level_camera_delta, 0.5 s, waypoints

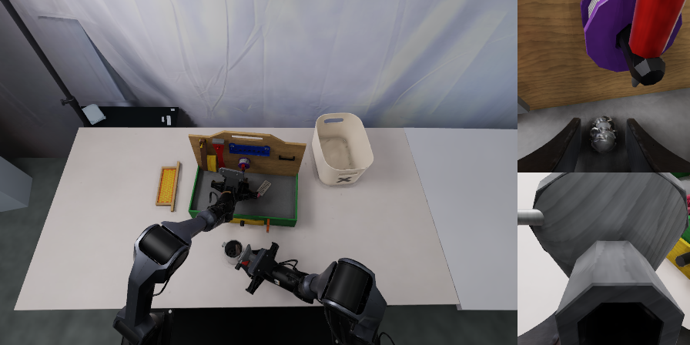R -23 926 191, -76 48 44, 51 1 86, 40. L -51 923 471, 21 57 79, 96 0 -26, 37. Camera 988, 2 88 48, 100 -2 0

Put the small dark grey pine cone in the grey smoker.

R500500499500500499460 L501501499499500500491
